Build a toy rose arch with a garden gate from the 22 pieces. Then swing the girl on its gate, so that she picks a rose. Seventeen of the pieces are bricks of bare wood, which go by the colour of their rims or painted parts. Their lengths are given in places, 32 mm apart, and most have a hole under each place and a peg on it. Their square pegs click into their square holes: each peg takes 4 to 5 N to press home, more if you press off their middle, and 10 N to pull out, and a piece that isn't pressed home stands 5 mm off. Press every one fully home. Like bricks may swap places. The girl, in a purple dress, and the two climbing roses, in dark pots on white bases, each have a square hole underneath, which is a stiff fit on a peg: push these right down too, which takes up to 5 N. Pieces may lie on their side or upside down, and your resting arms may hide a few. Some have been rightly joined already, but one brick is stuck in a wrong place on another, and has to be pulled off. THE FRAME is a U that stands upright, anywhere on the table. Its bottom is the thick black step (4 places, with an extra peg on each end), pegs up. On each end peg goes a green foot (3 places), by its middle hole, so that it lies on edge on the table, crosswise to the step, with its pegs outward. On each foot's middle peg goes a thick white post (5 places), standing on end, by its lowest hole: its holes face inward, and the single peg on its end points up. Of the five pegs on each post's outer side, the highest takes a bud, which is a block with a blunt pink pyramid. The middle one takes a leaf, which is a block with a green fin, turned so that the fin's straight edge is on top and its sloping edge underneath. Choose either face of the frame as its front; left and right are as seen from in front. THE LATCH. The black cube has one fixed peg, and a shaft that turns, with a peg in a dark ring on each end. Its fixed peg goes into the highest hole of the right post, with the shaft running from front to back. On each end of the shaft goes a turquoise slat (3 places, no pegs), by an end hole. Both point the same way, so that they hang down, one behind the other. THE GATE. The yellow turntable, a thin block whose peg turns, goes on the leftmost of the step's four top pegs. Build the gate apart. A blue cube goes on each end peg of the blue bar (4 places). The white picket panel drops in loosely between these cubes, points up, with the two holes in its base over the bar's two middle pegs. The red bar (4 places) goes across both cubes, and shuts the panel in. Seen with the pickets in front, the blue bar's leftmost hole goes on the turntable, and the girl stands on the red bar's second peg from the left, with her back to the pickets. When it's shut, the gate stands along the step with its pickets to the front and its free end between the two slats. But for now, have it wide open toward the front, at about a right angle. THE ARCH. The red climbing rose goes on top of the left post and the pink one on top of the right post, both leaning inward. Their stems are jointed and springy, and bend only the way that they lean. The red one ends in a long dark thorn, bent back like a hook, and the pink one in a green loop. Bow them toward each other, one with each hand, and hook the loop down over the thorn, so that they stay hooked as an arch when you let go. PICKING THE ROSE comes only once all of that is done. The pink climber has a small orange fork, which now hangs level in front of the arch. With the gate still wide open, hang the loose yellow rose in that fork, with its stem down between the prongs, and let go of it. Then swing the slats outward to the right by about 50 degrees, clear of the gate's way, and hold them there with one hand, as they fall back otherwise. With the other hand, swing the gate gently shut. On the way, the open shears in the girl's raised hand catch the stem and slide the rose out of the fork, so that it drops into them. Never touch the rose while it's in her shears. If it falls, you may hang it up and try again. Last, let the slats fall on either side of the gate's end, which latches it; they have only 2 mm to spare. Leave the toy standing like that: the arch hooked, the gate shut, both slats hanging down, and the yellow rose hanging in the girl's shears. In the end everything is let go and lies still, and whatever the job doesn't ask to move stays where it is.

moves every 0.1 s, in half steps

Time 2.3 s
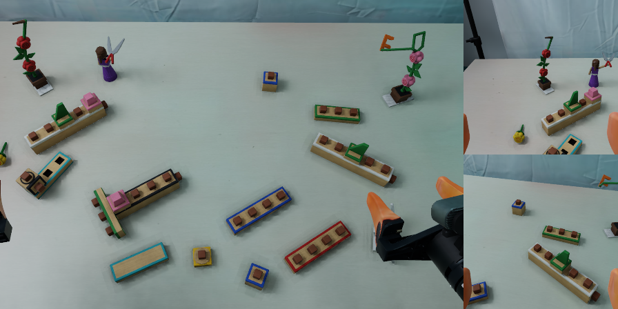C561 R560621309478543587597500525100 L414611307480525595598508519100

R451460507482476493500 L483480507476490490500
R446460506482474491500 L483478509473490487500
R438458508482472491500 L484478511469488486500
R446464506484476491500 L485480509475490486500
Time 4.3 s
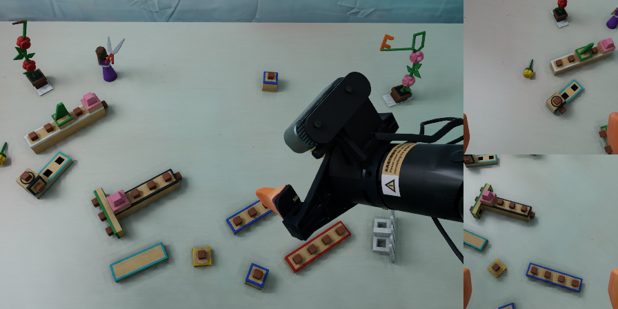C561 R518601307451576543565499576100 L407601313480575563595499531100

R479496496497492496500 L501500504
R479496498497492496500 L501498506
R477496498497492496500 L501498506
R481498497497494496500 L501500506
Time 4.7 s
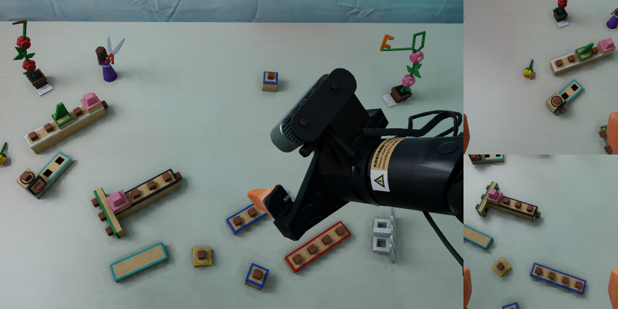C561 R516601306451577541563499578100 L407601313480575563595499531100

R487500498 L501500504
R494500499 L501498504
R494500501 L501500506
R494500501 L501500506
R494500501 L501498504
R496500503 L501498504
R496500503 L501500506
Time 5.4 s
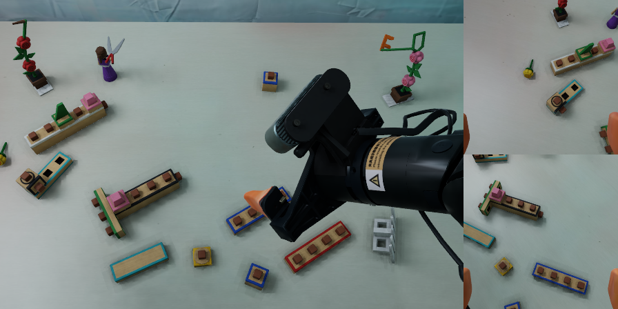C561 R515601306451578540562499578100 L407601313480575563595499531100

R496500501 L503500506
R496500499 L503498506
R496500501 L501498504
L501500504
L501500504
L501498504
L501498504
L501498504
L501500504
